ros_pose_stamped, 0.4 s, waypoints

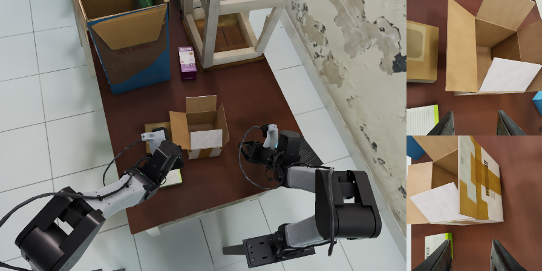R 329 -285 208, 65 40 -64, -7 -82 -57, 33. L 348 -43 223, 60 -41 -68, -5 -88 48, 35. Camera 37 4 1103, 36 -16 -92, -19 -98 9
right_pose: {position: {x: 0.3291, y: -0.2847, z: 0.2081}, orientation: {x: -0.897, y: 0.134, z: -0.324, w: 0.270}}
right_gripper: {position: 0.0335}
left_pose: {position: {x: 0.3478, y: -0.0432, z: 0.2226}, orientation: {x: 0.916, y: 0.053, z: 0.316, w: 0.241}}
left_gripper: {position: 0.0351}

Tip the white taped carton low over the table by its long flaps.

right_pose: {position: {x: 0.3308, y: -0.2850, z: 0.2094}, orientation: {x: -0.896, y: 0.133, z: -0.326, w: 0.270}}
right_gripper: {position: 0.0345}
left_pose: {position: {x: 0.3478, y: -0.0432, z: 0.2226}, orientation: {x: 0.916, y: 0.054, z: 0.315, w: 0.242}}
left_gripper: {position: 0.0352}
